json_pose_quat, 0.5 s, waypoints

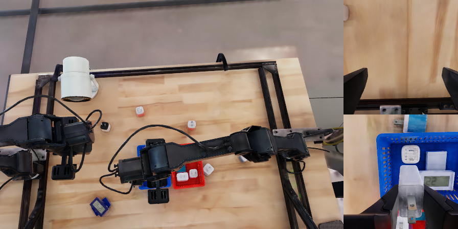R -55 21 111, -2 13 -99, 100 0 -2, 22. L 27 279 136, -1 1 -100, -100 2 1, 79. Camera -152 -25 942, 33 -2 -94, -8 -100 0
{"right": {"position": [-0.055, 0.021, 0.111], "rotation": [0.051, -0.706, -0.705, -0.039], "gripper": 0.022}, "left": {"position": [0.027, 0.279, 0.136], "rotation": [0.000, -0.700, 0.714, 0.009], "gripper": 0.079}}

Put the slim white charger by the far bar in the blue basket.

{"right": {"position": [-0.059, 0.026, 0.109], "rotation": [0.053, -0.706, -0.705, -0.040], "gripper": 0.000}, "left": {"position": [0.030, 0.283, 0.136], "rotation": [0.002, -0.701, 0.713, 0.009], "gripper": 0.080}}
